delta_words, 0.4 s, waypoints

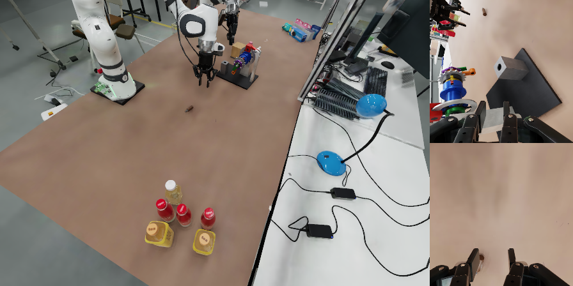R -21 646 843, -5 97 -24, 94 -4 -35, 43. L 151 602 1246, 1 57 -82, -24 80 55, 27. Camera 767, 5 83 56, 100 -6 0

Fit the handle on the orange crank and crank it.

R left 57 down 49 near 62 tipaway 1 cw 21 tipleft 2 open 1 L right 0 tipaway 0 close 1
